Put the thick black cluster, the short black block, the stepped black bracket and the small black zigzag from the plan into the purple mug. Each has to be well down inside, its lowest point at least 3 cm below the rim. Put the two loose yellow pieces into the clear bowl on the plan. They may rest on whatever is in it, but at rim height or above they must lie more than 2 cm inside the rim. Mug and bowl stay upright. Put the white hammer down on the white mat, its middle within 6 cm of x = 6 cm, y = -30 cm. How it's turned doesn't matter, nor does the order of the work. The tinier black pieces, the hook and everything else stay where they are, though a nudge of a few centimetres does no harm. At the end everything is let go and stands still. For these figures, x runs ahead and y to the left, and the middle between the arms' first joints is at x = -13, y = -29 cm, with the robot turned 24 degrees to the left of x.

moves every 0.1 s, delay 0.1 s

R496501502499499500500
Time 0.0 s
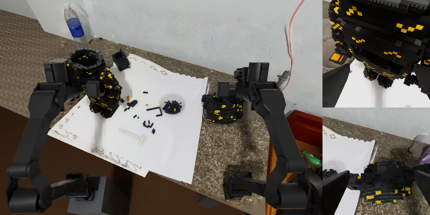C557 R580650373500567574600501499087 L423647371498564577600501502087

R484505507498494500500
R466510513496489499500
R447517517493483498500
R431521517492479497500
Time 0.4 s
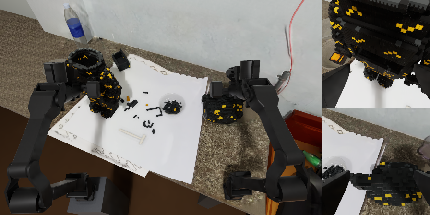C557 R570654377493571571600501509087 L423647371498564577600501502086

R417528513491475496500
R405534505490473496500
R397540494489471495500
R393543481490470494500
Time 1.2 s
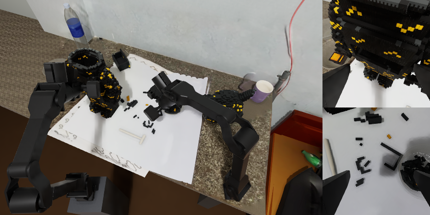C557 R495685366466589531566499575087 L423647371498564577600501502086

R443537451495481494500
R460528461496486495500
R477517476498491497500
R491507490500496499500
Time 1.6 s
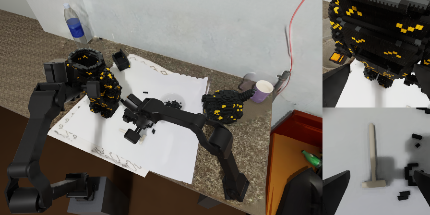C557 R475699348467593516545501589087 L423647371498564577600501502086

R498501499
hold
hold
hold
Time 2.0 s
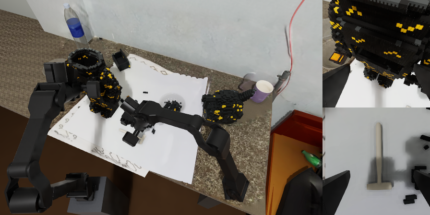C557 R473701346467593515543501590087 L423647371498564577600501502086

hold
R499505500500500500460
R498511501500500500460
R496514501500500500460
R496513501500500500471
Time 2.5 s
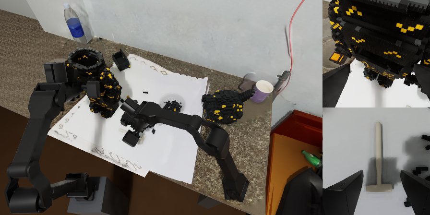C557 R473703346467593515543501590039 L423647371498564577600501502086

R497512500501499500493
R497510500
R498510500
R498509501
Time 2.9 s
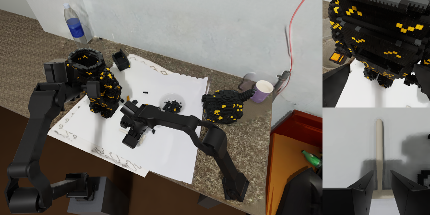C557 R472708347467593516543500590021 L423647371498564577600501502086

R498509501
R498507501
R498506500
R499505500
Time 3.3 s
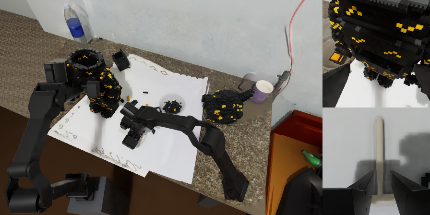C557 R471711347467593516543500591021 L423647371498564577600501502086

R499505500
R499505501
R498505500
R499505501
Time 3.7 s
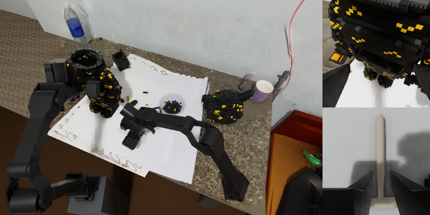C557 R470713347467593516542500591021 L423647371498564577600501502086

R499505500
R499505501
R498504501
R498504501
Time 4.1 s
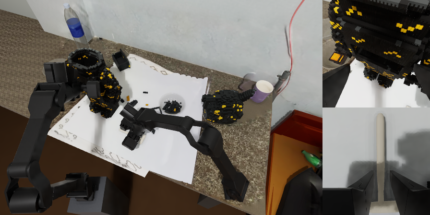C557 R470715347467593516542500591021 L423647371498564577600501502086

R499504501
R499504500
R499504500
R499502500
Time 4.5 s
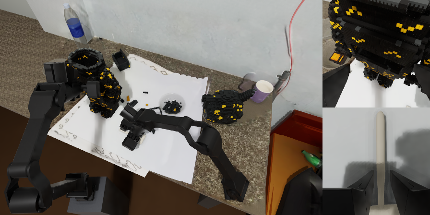C557 R470716348467593516542500591021 L423647371498564577600501502086

hold
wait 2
R500500500500500500494
R499500500500500500494
R500500500500500500491
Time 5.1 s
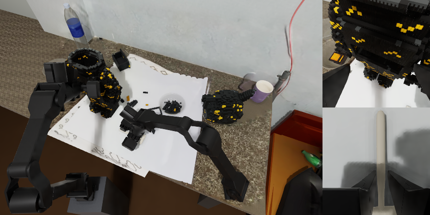C557 R469717348467593516542500591015 L423647371498564577600501502086

R500500500500500500492
R501500500500500500495
R500500500500500500495
R500500500500500500495
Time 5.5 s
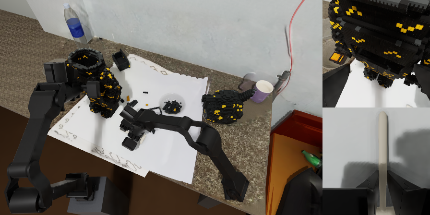C557 R469717348467593516542500591008 L423647371498564577600501502086

R500501500500500500495
R501494499500500500504
R503489498
R502489499
R503488498
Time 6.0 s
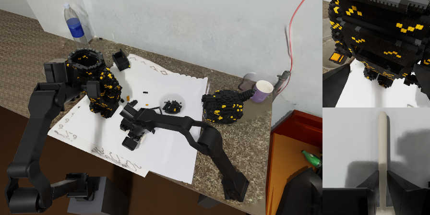C557 R470714347467593515542500591008 L423647371498564577600501502086

R505487497
R507486496
R504491498
R501496499
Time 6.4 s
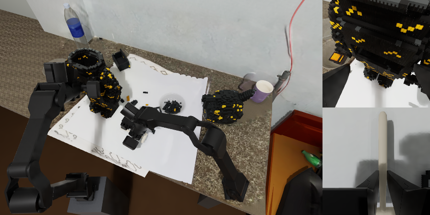C557 R472710346467593516542500591008 L423647371498564577600501502086

hold
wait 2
R502498500
R509496498
R519494495500501500500
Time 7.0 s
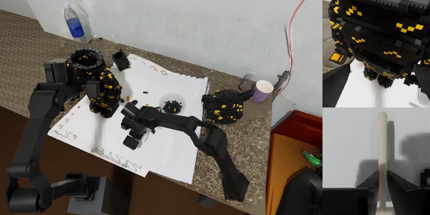C557 R473709346467593516542500591008 L423647371498564577600501502086

R529492493500502500500
R536492489500502499500
R542492486499502500500
R548494483499503500500
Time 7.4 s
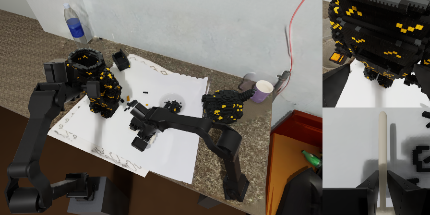C557 R485705342468593516545500590008 L423647371498564577600501502086

R551498480500503500500
R552502477500503499500
R552506476
R550509476500503500500
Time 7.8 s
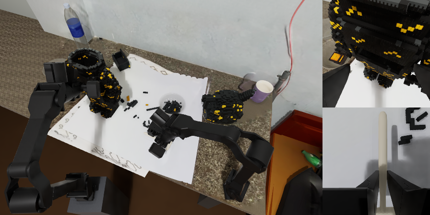C557 R505704334468593517548500588008 L423647371498564577600501502086

R546511477
R539513479500502500500
R532513482
R524510486500502500500
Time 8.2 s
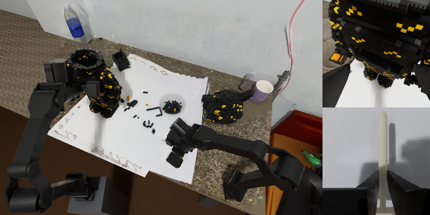C557 R522708325469593519551500586008 L423647371498564577600501502086

R514506492
R505502497
hold
hold
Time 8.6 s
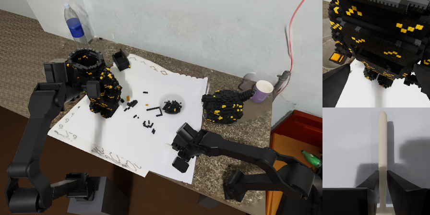C557 R527710322469593519552500586008 L423647371498564577600501502086

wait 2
R500503500
R500505500
R500506500
R500505500
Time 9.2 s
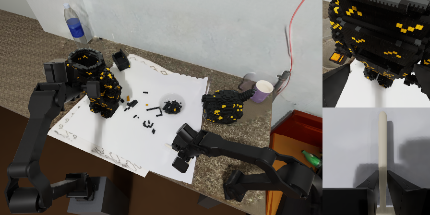C557 R527711322469593519552500586008 L423647371498564577600501502086

R500505500
R499505500
R500505500
R500504500
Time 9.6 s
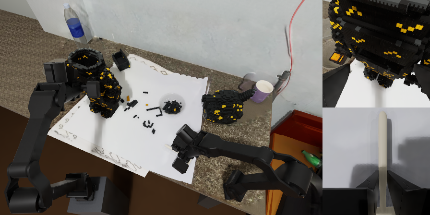C557 R527713322469593519552500586008 L423647371498564577600501502086

R500505500
R499505500
R500505500
R500504500
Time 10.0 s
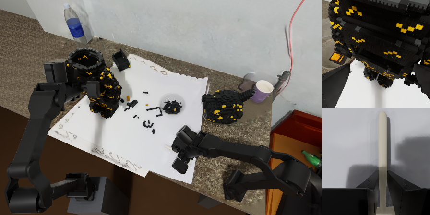C557 R527715322469593519552500586008 L423647371498564577600501502086

R500504500
R500504500
R500503500
hold
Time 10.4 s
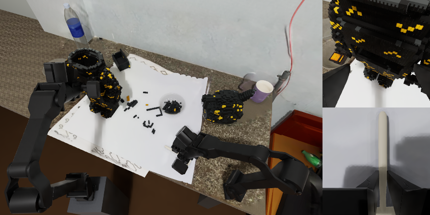C557 R527716322469593519552500586008 L423647371498564577600501502086

hold
hold
R501500500500500499514
R501500500499500499513
R500500500499500500509
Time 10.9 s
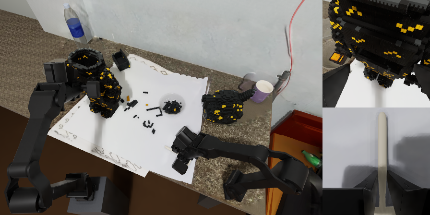C557 R527716322469593519552500586018 L423647371498564577600501502086

hold
hold
hold
hold
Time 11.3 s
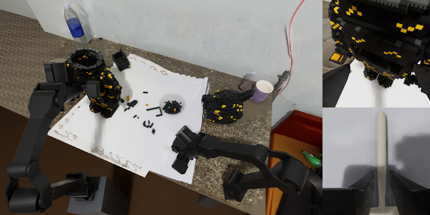C557 R527716322469593519552500585020 L423647371498564577600501502086

hold
R500494500
R500488500
R500485500
R500485500
R500485500
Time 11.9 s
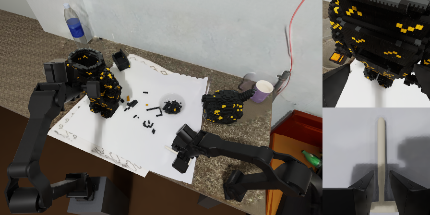C557 R527712322469593519552500585020 L423647371498564577600501502086

R500484500
R499490501
R500497500
hold
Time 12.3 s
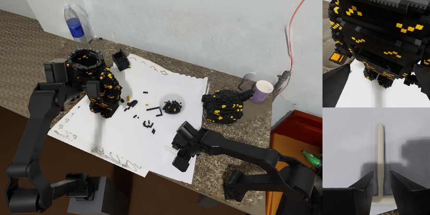C557 R527707322469593519552500585020 L423647371498564577600501502086

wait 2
R498499501
R495496505501499500500
R490492511
R486490516501498500500
R481487521500497500500
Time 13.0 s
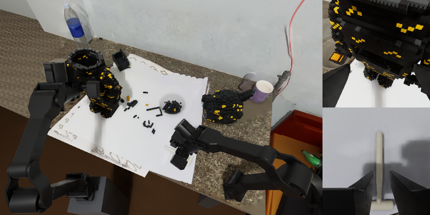C557 R524705325469593519551499586020 L423647371498564577600501502086

R477486525501496500500
R474484530501496501500
R472486533501495500500
R470486538501495500500
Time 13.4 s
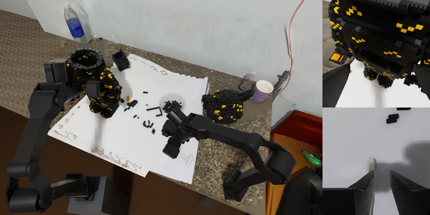C557 R515700336467593518546499589020 L423647371498564577600501502086

R469488540502494501500
R470491543502494501500
R471495545502494500500
R472497546502494501500
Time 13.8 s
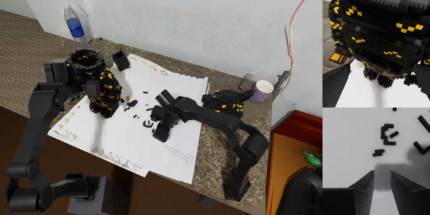C557 R503696352465592517539498592020 L423647371498564577600501502086

R474501546502494501500
R477505545502495501500
R480507543502495500500
R483509541503495500500
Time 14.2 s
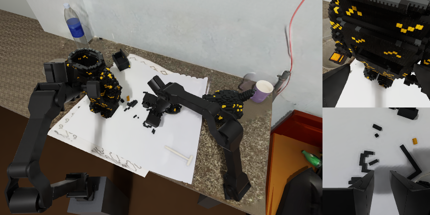C557 R493698371463591516532496595020 L423647371498564577600501502086

R486512538503494501500
R489514535502495501500
R492513531502496501500
R494513527502497500500
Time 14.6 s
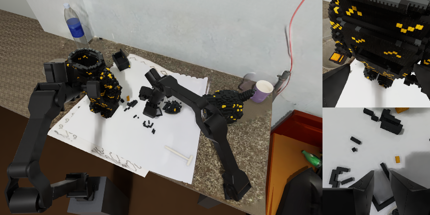C557 R487703385461590516525493597020 L423647371498564577600501502086

R495512522502496500500
R497510517501497500500
R499508512
R500504507501499501500
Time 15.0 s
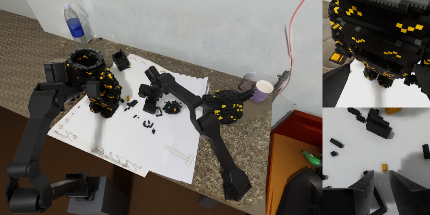C557 R486708393460590516521492597020 L423647371498564577600501502086

R500502503
hold
hold
hold
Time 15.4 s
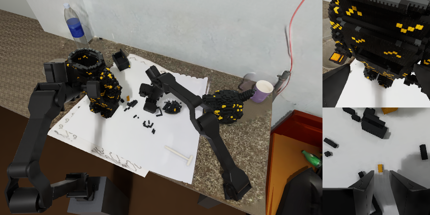C557 R486709395459590517521491597020 L423647371498564577600501502086

hold
R499503500
R498506501
R498508501
R498507501
R498505501
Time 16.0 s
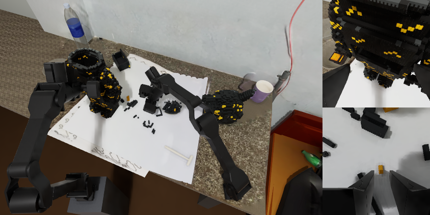C557 R485711395459590517521491597020 L423647371498564577600501502086

R498504501
R499505501
R498505501
R498505501
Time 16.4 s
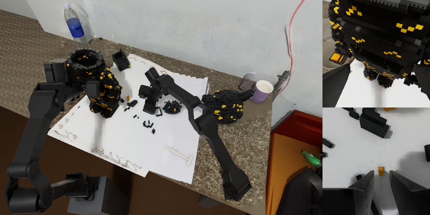C557 R485713395459590517520491598020 L423647371498564577600501502087

R498504501
R498504501
R499504501
R499505500
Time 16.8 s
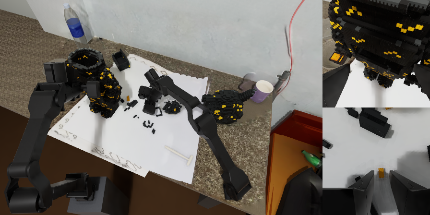C557 R484714395459590516520491598020 L423647371498564577600501502087

R498504501
R498506500
R498505501
R499502501
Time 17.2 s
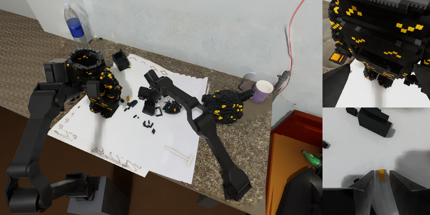C557 R483716396459590516520491598020 L423647371498564577600501502087

R500501500
hold
hold
hold
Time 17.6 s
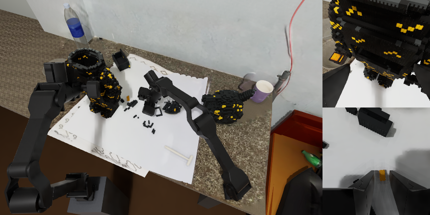C557 R483717396459590516520492598020 L423647371498564577600501502087

hold
R500500500500501499494
R500499500500501499494
R500500500500500500491
R500501500500500500493
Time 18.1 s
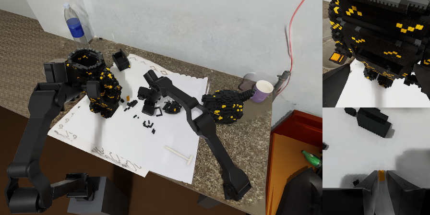C557 R483716396459590517521491597009 L423647371498564577600501502087

R500501499500500500495
hold
hold
hold
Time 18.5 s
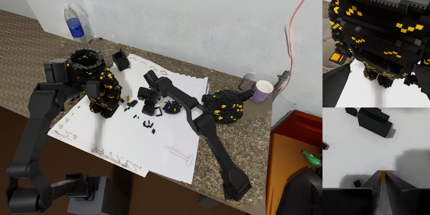C557 R483717396459590517521491597004 L423647371498564577600501502087

R501494498500500500504
R503489497
R503489497
R503489497
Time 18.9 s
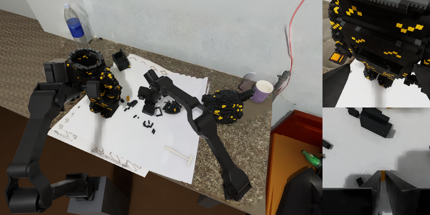C557 R484714395459590517521491597004 L423647371498564577600501502087

R503488496
R504486495
R504486496
R503488497
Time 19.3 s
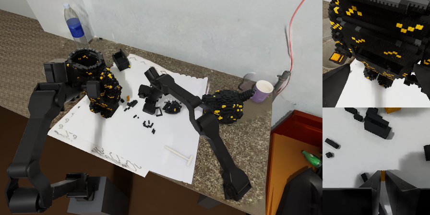C557 R485709393459590517521491597004 L423647371498564577600501502087

R504488497
R504487496
R504486495
R504485495
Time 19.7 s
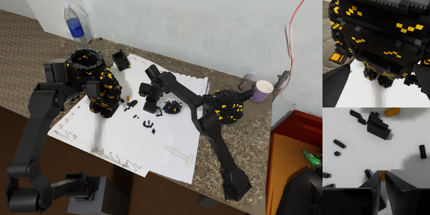C557 R486704392459590517521491597004 L423647371498564577600501502087

R504488496
R501494498
hold
hold
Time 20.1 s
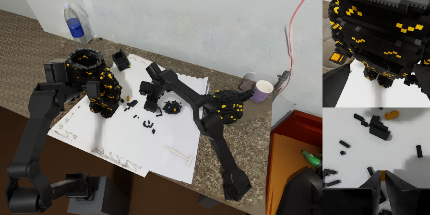C557 R487700391459590517521491597004 L423647371498564577600501502087

hold
hold
R509500502499501500500
R531502509497507501500
R556504513495514501500
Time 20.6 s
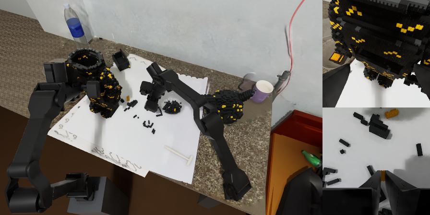C557 R490700391459590516523492597004 L423647371498564577600501502087

R570505512495517501500
R566505506495516501500
R544504501496511501500
R518502499498505500500
